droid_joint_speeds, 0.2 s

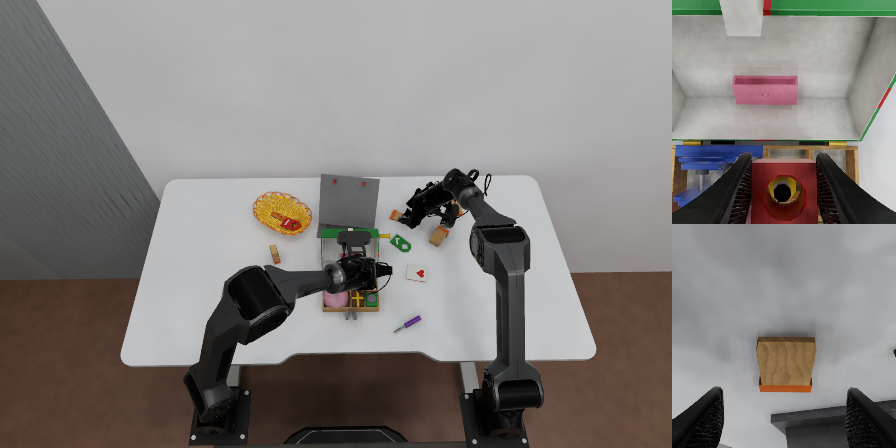R joints 6 138 -109 36 52 101, 523 -162 39, 23 45 -87, -89 45 0, 57. L joints -56 114 -72 43 41 -89, 318 -8 85, 51 1 -86, 2 -100 0, 34. Camera -156 42 1027, 54 0 -84, 1 -100 0

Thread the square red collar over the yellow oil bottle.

[0.00, 0.00, 0.00, 0.00, 0.00, 0.00, 0.43, 0.01, 0.08, 0.03, 0.09, -0.08, -0.10, 0.78]
